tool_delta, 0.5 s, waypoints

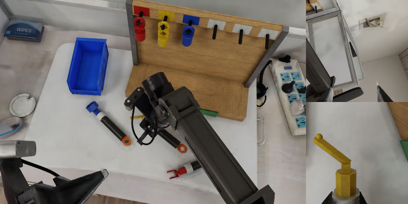R -2 759 270, -25 96 15, 63 4 77, 26. L -74 370 53, 86 -7 50, 5 -98 -22, 50. Camera 817, 0 91 41, 100 0 0

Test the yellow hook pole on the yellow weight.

R513479430514522518474 L500500500500500500501
